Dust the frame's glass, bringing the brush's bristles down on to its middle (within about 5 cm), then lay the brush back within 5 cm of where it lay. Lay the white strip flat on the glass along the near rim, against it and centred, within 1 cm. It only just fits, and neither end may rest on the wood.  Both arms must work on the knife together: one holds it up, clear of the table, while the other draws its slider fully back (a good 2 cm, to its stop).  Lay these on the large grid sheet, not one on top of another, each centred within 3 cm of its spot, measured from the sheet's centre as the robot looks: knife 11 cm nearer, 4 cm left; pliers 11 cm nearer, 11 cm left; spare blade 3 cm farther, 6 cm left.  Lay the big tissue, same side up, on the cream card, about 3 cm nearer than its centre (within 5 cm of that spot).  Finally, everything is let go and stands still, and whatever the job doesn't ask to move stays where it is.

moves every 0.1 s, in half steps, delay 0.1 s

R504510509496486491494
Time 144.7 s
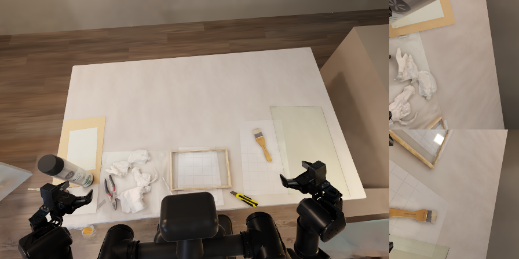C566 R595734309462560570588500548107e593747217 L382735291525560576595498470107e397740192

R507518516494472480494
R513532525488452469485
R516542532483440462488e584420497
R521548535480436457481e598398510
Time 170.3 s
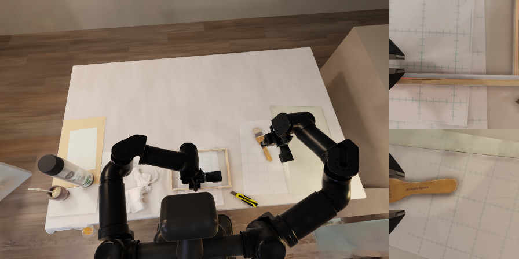C566 R590776346494600504401494488043e613681282 L498791301508600500506499400013e430699305

R477504412479574524500 L490422518504524501500
R475506403478580528500 L482426510506550501500
R471506402478580528500 L474444507505572503500e478406498
R468504399477580530500 L468458497505580505495e475392491
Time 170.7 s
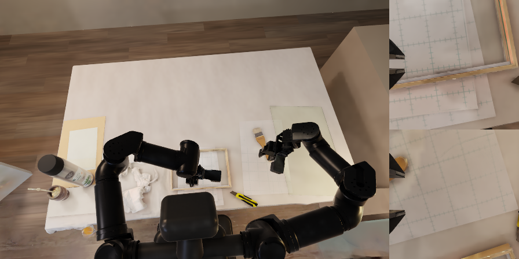C566 R585777330478598497409481537043e621687267 L496780303508600499480501402013e428689305

R463502401479582530500 L457464499507580507495
R463502401479582530500 L451470498507578507500
R459498402481582533500 L453474500507578507500
R461498400479582530500 L455476501506572509500e464440474
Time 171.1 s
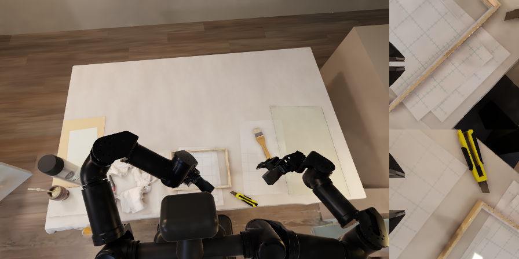C566 R578778311458591502451476584043e624701234 L491773302506600498429503430006e423670302

R462500398477582530500 L458476504505568507500e462460476
R464504399477582530500e413532329 L469482500501554504494
R464506399479582530500e393520335 L473486503503538505494
R464520407480578529500 L487492505504518503500
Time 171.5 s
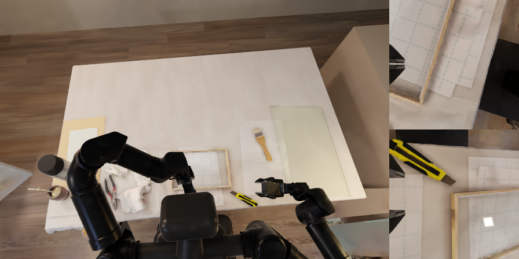C566 R570778290444581521518488598043e610709198 L485769302501600499404501471000e417662298

R467536412480572527500 L493496505e484508499
R481548445487542516500 Le483516503
R490552478495514505500
R498532498
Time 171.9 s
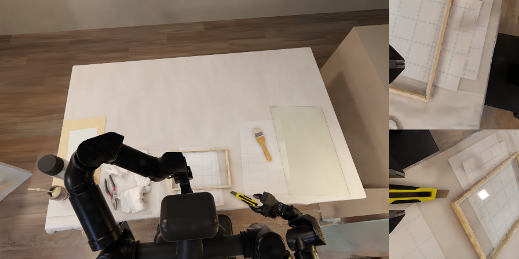C566 R567787278444577532549500587043e595709182 L484768302500600500404500473000e415662297

R498510500
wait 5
R502502502
R502504502
R502506502
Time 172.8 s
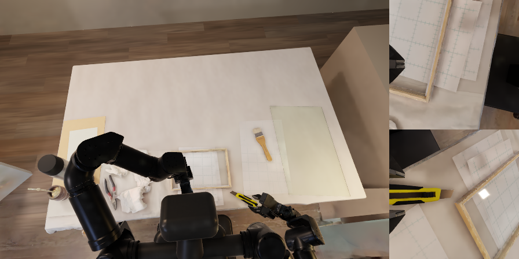C566 R566788278444577532549500587043e596710183 L484768302500600500404500473000e415662297

R500504502
R500504500500498500500
R502506500
R502506500
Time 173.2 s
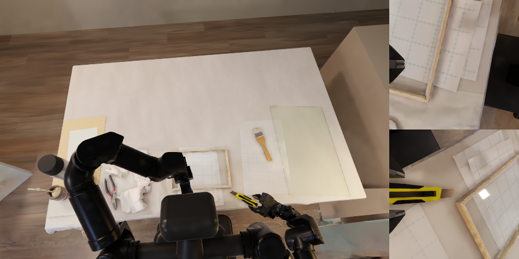C566 R567789279444577532548499588043e596711183 L484768302500600500404500473000e415662297

R500504500
R500504500
R500506500
R500506500
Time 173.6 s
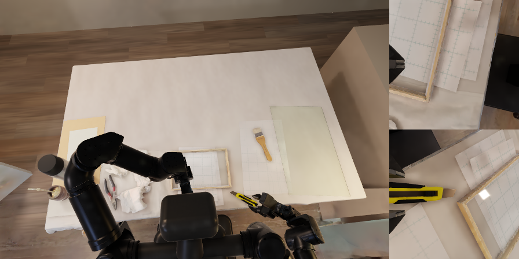C566 R567790279444577531548499588043e596711184 L484768302500600500404500473000e415662297

R500504502
R500504502
R500504500
R500506500
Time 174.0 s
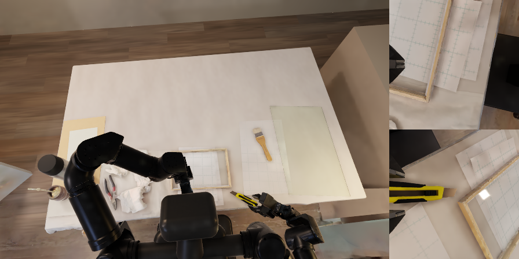C566 R567791279444577531548499588043e597712184 L484768302500600500404500473000e415662297

R500506500
R500504500
R500504500
R500506500
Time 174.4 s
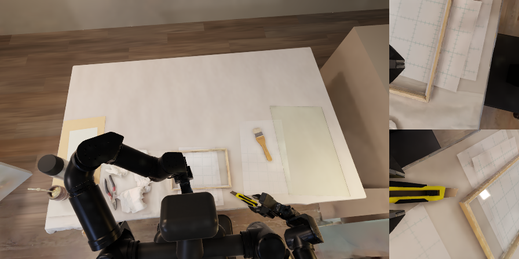C566 R567792279444577531548499588043e597712184 L484768302500600500404500473000e415662297

R500506500
R500504500
R500504500
R500506500
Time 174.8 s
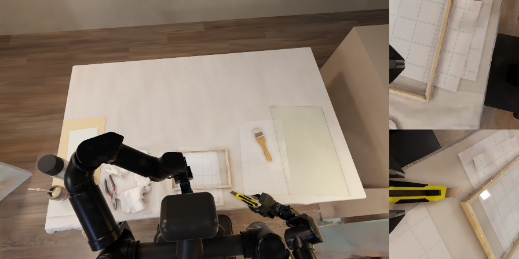C566 R567793279444577531548499588043e597712184 L484768302500600500404500473000e415662297

R498506500
R498504500
R500504500
R500506500
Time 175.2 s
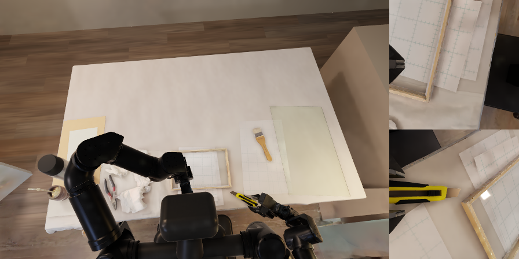C566 R567794279444577531548499588043e597713185 L484768302500600500404500473000e415662297

R500506500
R500504500
R500500500
hold
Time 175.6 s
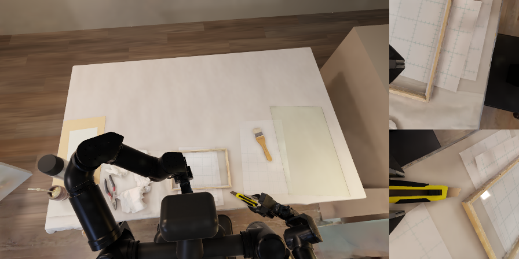C566 R567794279444577531548499588044e597713185 L484768302500600500404500473000e415662297

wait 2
R500500500500500500490
R500498500500500500490
R500498500500500500460
R502500500500500500463
R502500500500500500471
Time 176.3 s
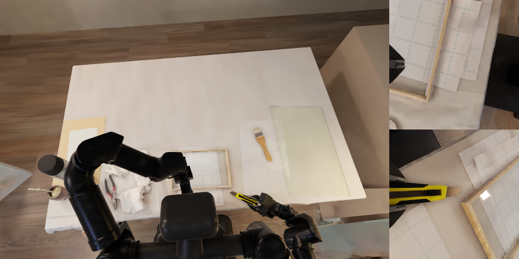C566 R567794279444576531548499588030e597713185 L484768302500600500404500473000e415662297

R500500500500500500470
R500500500500500500470
R502478500
R502456500
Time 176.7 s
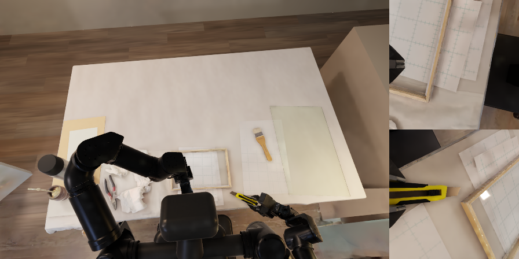C566 R567793279444577531548500588030e597712185 L484768302500600500404500473000e415662297

R483424515
R468406528500496500490
R434428562502488500490
R412460590504484499490
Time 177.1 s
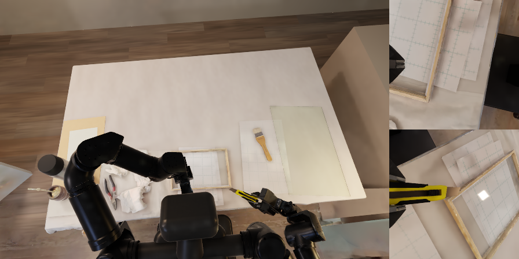C566 R564780283444577530548501588030e599712187 L484768302500600500404500473000e415662297

R395476605506480501490
R390482606505480503490e561582672
R386484599506474501490e543570689
R383484594506470501490
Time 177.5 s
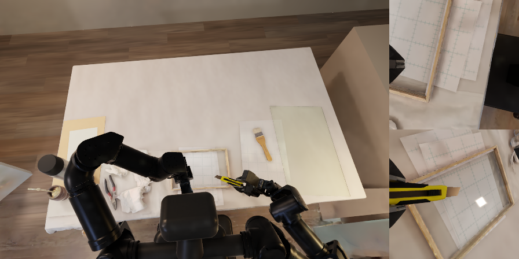C566 R542778303440577522536502593030e611726218 L484768302500600500404500473000e415662297

R375482570506458501490
R365484552506450501490
R361484512504436501490
R360484485504426501490
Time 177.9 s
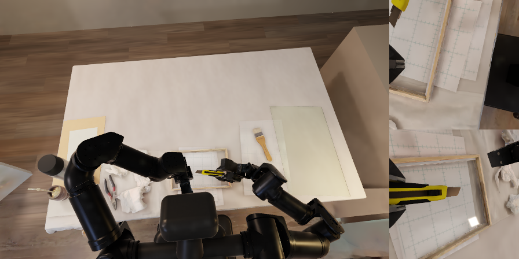C566 R519777310436577504507502600030e611733249 L484768302500600500404500473000e415662297

R386484479506438501490
R420486483506458501490
R461492492502480500490
R482494496502494502490
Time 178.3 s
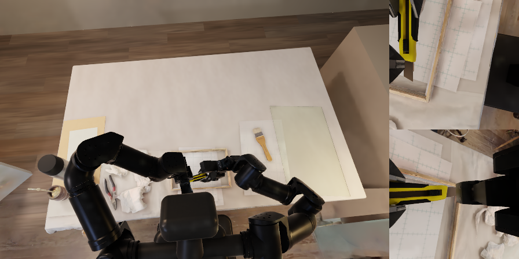C566 R504776307438577486477500597030e604736265 L484768302500600500404500473000e415662297

R496496499
R496496497
R496496497
R496496497
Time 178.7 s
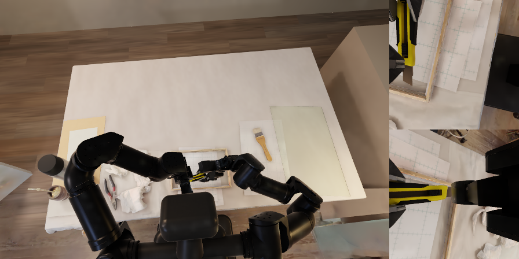C566 R502776307437577485476499597030e603736267 L484768302500600500404500473000e415662297

R496498497
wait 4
L500512500
L498526498498496500500
L498528498
L498524500
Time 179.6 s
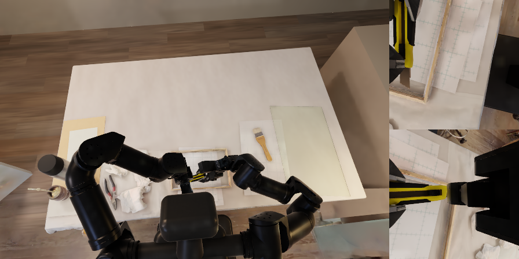C566 R502776307437576485476499597030e603736267 L484771302501600500404501472000e416664298

L502518502e496526507
L504514501e494528507
L510508500
L513502505
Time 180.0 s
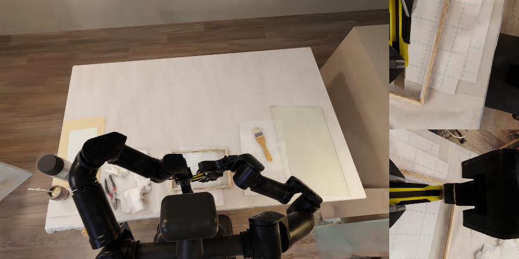C566 R502776307437576485476499597030e603736267 L484774302500600499404500471000e416668299

L519500508
L521500506
L525500507e507522507
L525500507e504526509
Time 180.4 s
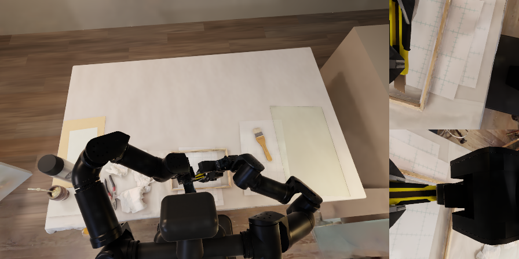C566 R502776307437577485476499597030e603736267 L487774303499600499404499471000e418669300

L527500508
L527498508
L527498508
L527500508e509522508
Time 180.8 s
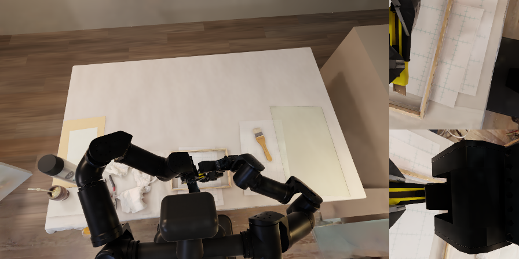C566 R502776307437577485476499597030e603736267 L490774304499600499404499471000e419673302

L521498506e503522505
R496498497 L518498504
R495496497 L516496503
R495496497 L516496503
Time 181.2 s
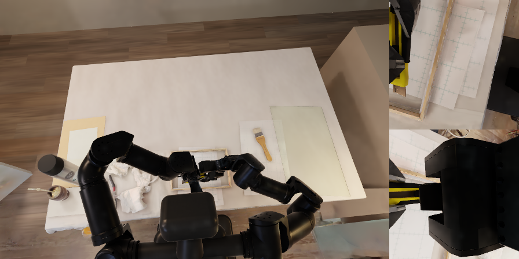C566 R503776307438577485476499597030e604735266 L491775304498600499405498470000e419675302

R495496497 L516496503
R495496497 L516496503
R495496497 L516496503
R495496497 L516496503
R514496501 L506482501
R531496506 L498470498
R571502521498528500490 L471458492
R604510532496558497490 L446454485
R617512528497576495490 L448462487
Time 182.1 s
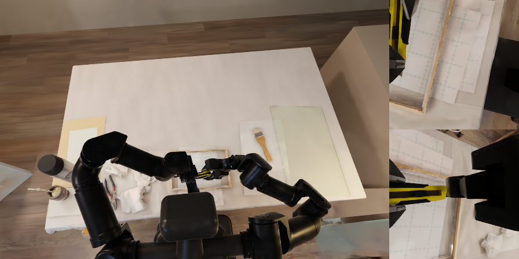C566 R514774312434575498494498600030e609733257 L487767303501600499404500471000e413672299

R616514522496584497490 L457474489e450488475
R622516513494588499490 L475488493e472498486
R627516508494588501490e452556355 L493496496
R631514496496582501490e437552358
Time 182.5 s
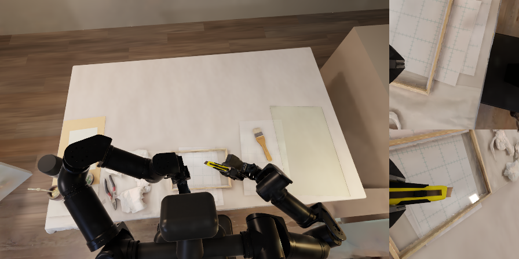C566 R534775317443576531546498589030e611733237 L481764301500600499404500471000e406669296

R633510487496576501490
R636512473496562501490
R634508466498550502490
R638514455496540499490
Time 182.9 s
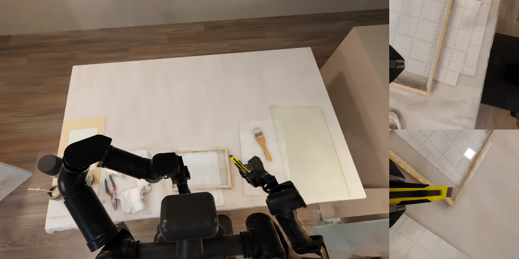C566 R563776315464575555584500555030e599739211 L481764301500600500404500471000e406669296

R637516451496536499490
R620544451495532497490
R601566457496526497490
R555574471496514501490
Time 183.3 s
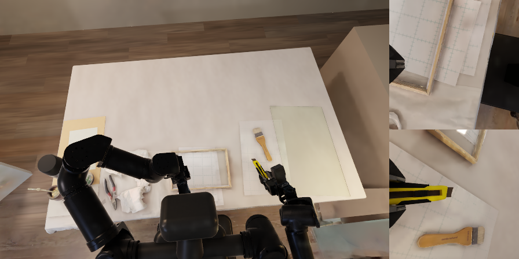C566 R584780309476575561592499538030e592735197 L481764301500600500404500471000e406669296

R522570480494506501490
R502550492
R501536494
R503520496498500500516
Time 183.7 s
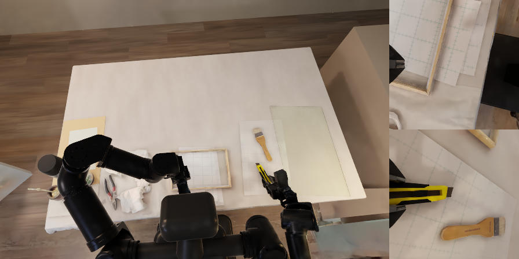C566 R588791306478576561594500535030e589734193 L481764301500600500404500471000e406669296

R503510496498500500516
R503506496498502500515
R503504496498502500505
R503504496
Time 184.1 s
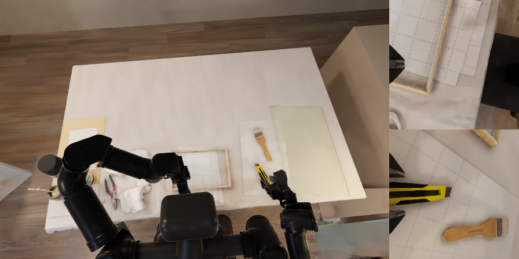C566 R588792306478576561594500534045e589735193 L481764301500600500404500471000e406669296

R502504498
R502504498
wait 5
R500482498 L487504495498482498514
R502462498 L471508492495462493512
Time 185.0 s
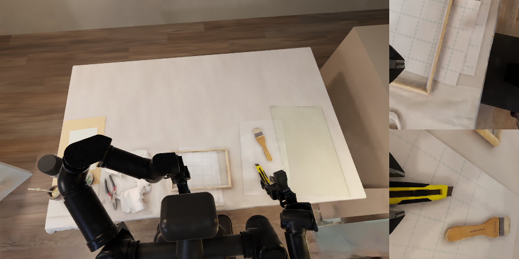C566 R589792306478577560594500533045e589734193 L480764301501600500406501466001e403670294

R500434500 L451514482492438488533
R502420498 L439516477493422486525
R504426503 L434518472491416486540
R503440505 L434518472489414485529
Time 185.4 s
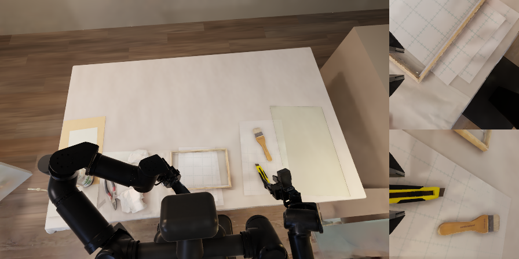C566 R589781305478577560594501533045e590734194 L470767298509600498430505429034e393677289

R499468504 L426520471490412488540
R499486504 L421520469492412490529
L403524464493418503539
L389528463493422513526
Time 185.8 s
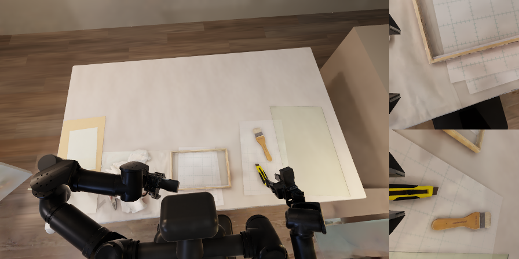C566 R590775305479577560594500533045e591734195 L453772292516599501486503401080e378692276

L381532461494446531521e483512472
L373534464491464545509e503456513
L366534468490482557500
L369536473490490559500
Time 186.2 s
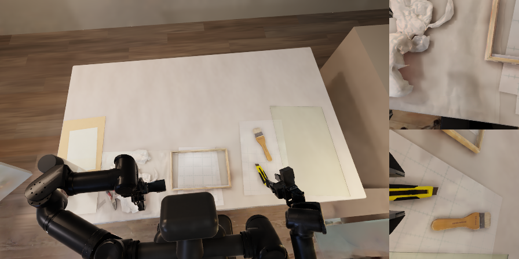C566 R589775305478577560594500534045e591734195 L427779283487599498521500402105e376695272

L419540479490496537500
L457542489494498519500e521486527
L487526493497498505500e515484517
L490506498
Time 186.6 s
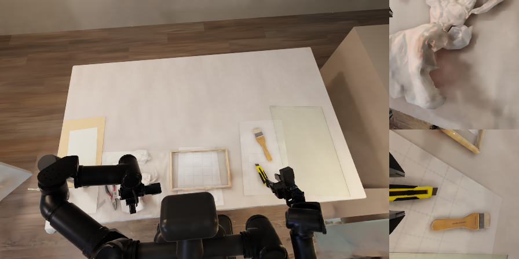C566 R589775305478577561594500534045e591734195 L416786280471595493523500403105e380692278

hold
hold
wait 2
L496518497500504502500
L494536499502508502500
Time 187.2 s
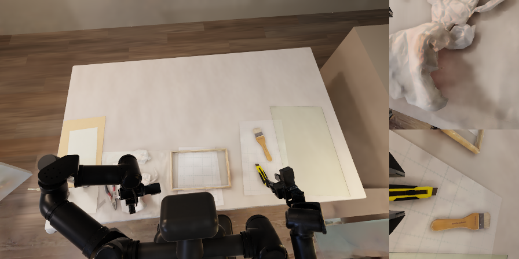C566 R589775305478577561594500534045e591734195 L416786281470595493523500403105e380691279

L495546493498506500500
L500546492e517500518
L501542494e523488525
L492534500
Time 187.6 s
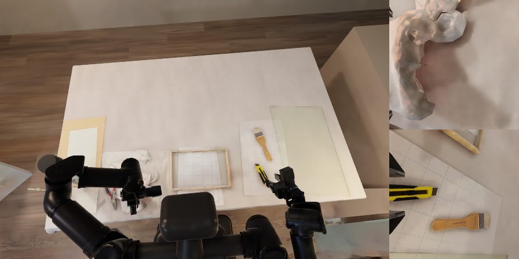C566 R589775305478577561594500534045e591734195 L416796280471595494519500402105e382693280

L494520499500502502464
L499508496500502502464
L502502498500500500471
L500502500500500500478
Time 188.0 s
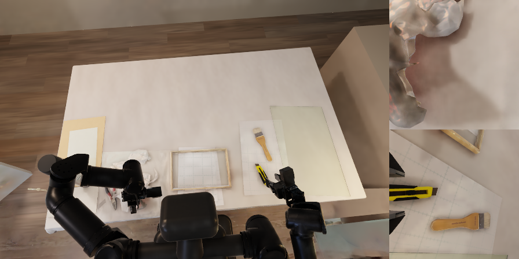C566 R589775305478577561594500534045e591734195 L415798280470595495519500402092e383693282

L500502500500500500478
L500502500500500500478
hold
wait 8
L500478500
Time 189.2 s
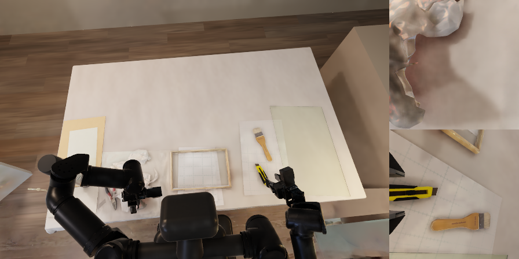C566 R589775305478577561594500534045e591734195 L415798280470595495519501402092e383692282

L500456500
L500418510e497424495
L498392518502498500490e498398489
L478402565504492503490
